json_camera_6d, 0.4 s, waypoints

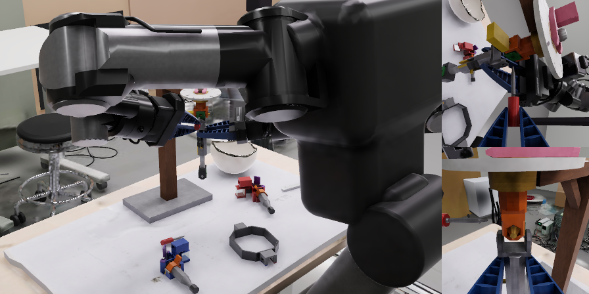R -42 -34 1395, -99 13 9, 3 -41 91, 22. L -56 -46 1297, 65 7 76, 50 -79 -35, 12. Camera 768, 0 -92 -40
{"right": {"position": [-0.042, -0.034, 1.395], "rotation": [-0.149, -0.905, -0.398, 0.027, -0.406, 0.913], "gripper": 0.022}, "left": {"position": [-0.056, -0.046, 1.297], "rotation": [-0.581, -0.604, 0.546, 0.495, -0.794, -0.352], "gripper": 0.012}}

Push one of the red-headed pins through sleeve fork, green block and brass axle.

{"right": {"position": [-0.042, -0.041, 1.393], "rotation": [-0.150, -0.906, -0.395, 0.029, -0.403, 0.915], "gripper": 0.000}, "left": {"position": [-0.055, -0.046, 1.297], "rotation": [-0.581, -0.604, 0.546, 0.496, -0.794, -0.351], "gripper": 0.000}}
